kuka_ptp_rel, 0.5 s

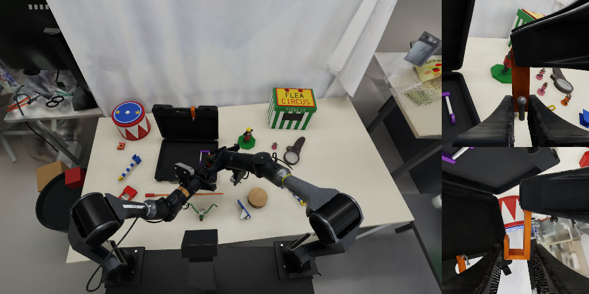R joints 26 88 -50 89 23 93, 320 -15 220, 47 73 -50, -74 63 22, 27. L joints -52 98 -30 -17 -52 -15, 292 -6 173, 75 -62 -24, -52 -77 36, 13. Camera -112 -33 950, 54 -3 -84, -5 -100 0

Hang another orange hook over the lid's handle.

R: PTP_REL {A1 -0.02, A2 0.02, A3 -0.02, A4 -0.10, A5 0.16, A6 0.00}
R: GRIP(33.4)
L: PTP_REL {A1 -0.22, A2 0.30, A3 0.07, A4 -0.19, A5 -0.45, A6 -0.03}
L: GRIP(4.7)
